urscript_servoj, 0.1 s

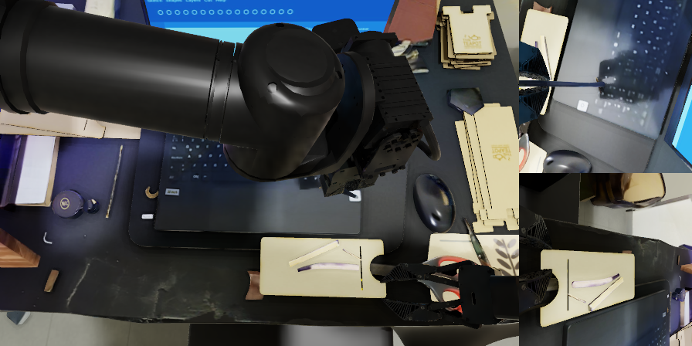R joints 15 -47 33 -83 3 -27 44, 151 -145 36, -3 80 -60, 100 3 0, 25. L joints -70 19 -103 -106 160 -19 75, 290 -53 169, -8 -3 -100, 29 -96 0, 8. Camera 153 30 716, 27 7 -96, 6 -100 -6
servoj([0.2685, -0.8169, 0.5700, -1.4412, 0.0480, -0.4696, 0.7729]) # right
rq_move(188) # right
servoj([-1.2303, 0.3289, -1.8034, -1.8552, 2.8003, -0.3293, 1.3120]) # left
rq_move(234) # left

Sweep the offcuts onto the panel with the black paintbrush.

servoj([0.2605, -0.8283, 0.5629, -1.4043, 0.0357, -0.5038, 0.7837]) # right
rq_move(205) # right
servoj([-1.2522, 0.3342, -1.8236, -1.8539, 2.7955, -0.2358, 1.3122]) # left
rq_move(249) # left
